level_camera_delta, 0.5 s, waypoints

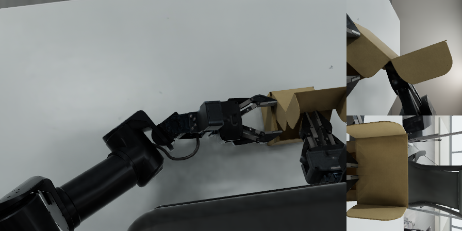R 265 707 125, -9 45 89, 99 0 11, 11. L 209 764 141, 99 4 11, 11 1 -99, 56. Camera 860, 0 98 19, 100 0 0

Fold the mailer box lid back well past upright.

R491491571487500498499 L498505499499500502500
